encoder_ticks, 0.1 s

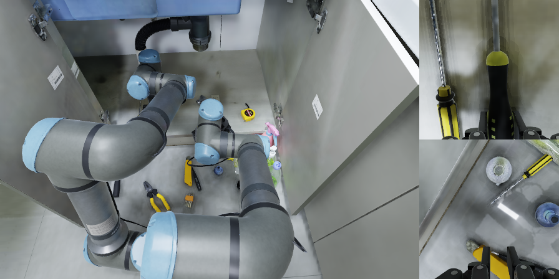R joints 82 -102 134 -127 -83 47, 390 -29 120, 11 8 -99, -81 -57 -14, 21. L joints 77 -73 97 -104 -91 -13, 550 144 134, -15 0 -99, 1 -100 0, 28. Camera -132 -23 1007, 54 -4 -84, -7 -100 0
2976,892,3571,599,1108,2581,21,2923,1215,3150,870,1008,1897,28

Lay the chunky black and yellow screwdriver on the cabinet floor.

2976,892,3571,599,1108,2581,21,2921,1207,3160,861,1009,1894,0
